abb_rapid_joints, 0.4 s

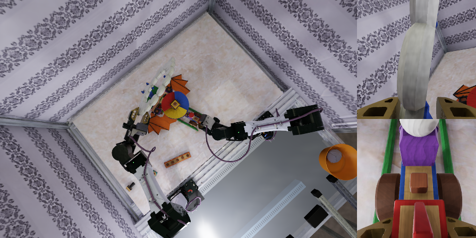R joints 59 86 30 12 29 25, 242 -47 53, 73 29 -62, 38 -93 1, 31. L joints 1 96 61 39 59 21, 443 154 301, 50 -86 3, -78 -47 -42, 29. Camera 259 98 950, 9 -6 -99, -65 -76 -1
T_ROB_R: MoveAbsJ [59.4,85.6,29.8,11.6,29.4,25.1], vmax, fine, tool0;
T_ROB_R: g_MoveTo 31.2;
T_ROB_L: MoveAbsJ [1.0,95.8,61.4,39.2,58.8,20.9], vmax, fine, tool0;
T_ROB_L: g_MoveTo 28.8;

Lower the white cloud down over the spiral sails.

T_ROB_R: MoveAbsJ [59.2,86.1,30.2,11.3,29.8,25.1], vmax, fine, tool0;
T_ROB_R: g_MoveTo 0.0;
T_ROB_L: MoveAbsJ [-1.4,90.5,47.3,53.4,61.3,42.1], vmax, fine, tool0;
T_ROB_L: g_MoveTo 28.2;
